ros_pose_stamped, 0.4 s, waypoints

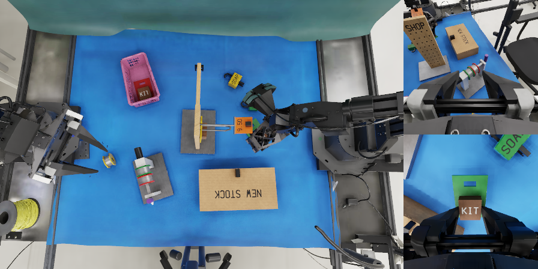R 4 -200 54, -2 13 -99, 59 -80 -12, 37. L -92 214 246, -31 -84 -44, -94 34 1, 43. Camera -132 -15 771, 19 0 -98, 2 -100 1
right_pose: {position: {x: 0.0041, y: -0.1999, z: 0.0536}, orientation: {x: -0.949, y: -0.309, z: -0.009, w: 0.067}}
right_gripper: {position: 0.0370}
left_pose: {position: {x: -0.0924, y: 0.2137, z: 0.2460}, orientation: {x: 0.487, y: -0.695, z: 0.301, w: 0.435}}
left_gripper: {position: 0.0429}

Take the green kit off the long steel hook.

right_pose: {position: {x: 0.0069, y: -0.2143, z: 0.0494}, orientation: {x: -0.958, y: -0.287, z: 0.012, w: 0.018}}
right_gripper: {position: 0.0259}
left_pose: {position: {x: -0.0934, y: 0.2127, z: 0.2482}, orientation: {x: 0.485, y: -0.694, z: 0.301, w: 0.437}}
left_gripper: {position: 0.0426}
